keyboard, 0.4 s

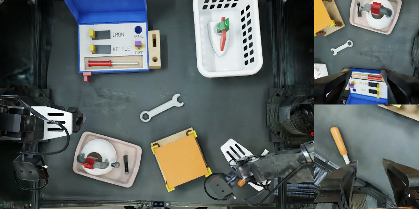R 245 758 -139, 9 99 -9, -64 13 76, 46. L -214 581 -8, 24 97 -1, -97 24 1, 54. Camera 857, -1 100 4, 100 1 0

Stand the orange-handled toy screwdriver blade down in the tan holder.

R> d41 f28 s62 i3 q7 j4 x1 L> x1
